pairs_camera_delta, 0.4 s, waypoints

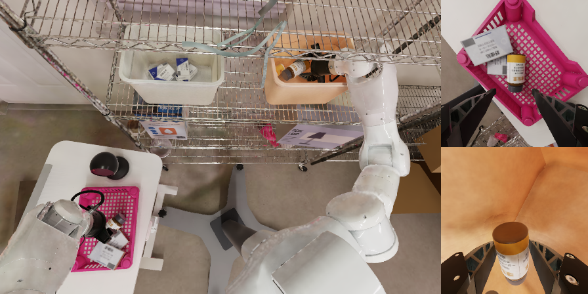R 312 -318 784, -43 -26 87, 38 82 43, 50. L -398 264 686, -8 35 93, -74 -65 18, 73. Camera 876, 8 -29 -95

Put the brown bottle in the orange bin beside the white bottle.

R: position x=-3 y=-3 z=+9 rotation rx=-0.4 ry=+0.1 rz=+0.0 grip=+21 | L: position x=+0 y=+1 z=+0 rotation rx=-0.1 ry=+0.0 rz=+0.0 grip=+1
